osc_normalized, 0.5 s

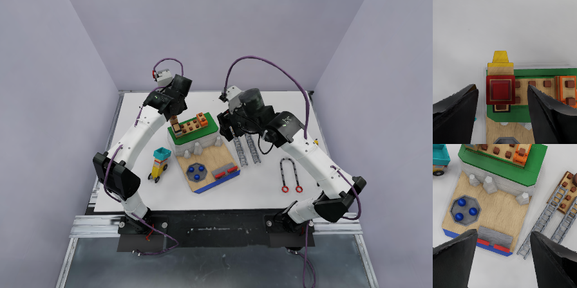R 275 -41 326, 58 56 -59, 69 -72 1, 56. L 406 187 273, 73 33 -60, 43 -90 3, 56. Camera -173 14 950, 51 -2 -86, -1 -100 1

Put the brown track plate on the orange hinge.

[0.199, -0.060, -0.191, -0.005, 0.020, -0.110, -0.22, -0.025, -0.006, 0.147, -0.005, -0.009, 0.000, -0.23]
